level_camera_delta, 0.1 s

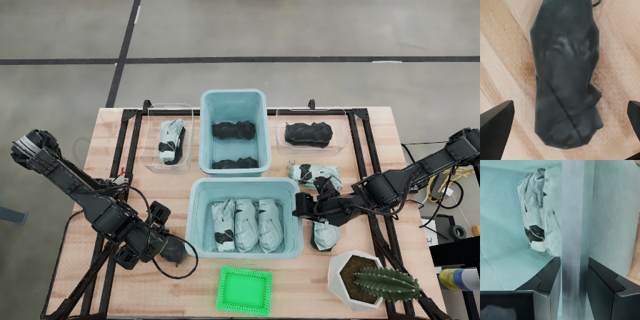R 155 760 173, -68 73 3, 73 68 -2, 16. L -274 830 114, 10 99 -6, -50 0 -87, 80. Camera 934, -1 91 41, 100 1 0

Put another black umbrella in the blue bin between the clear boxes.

R500500500500500500484 L500501500500500500501
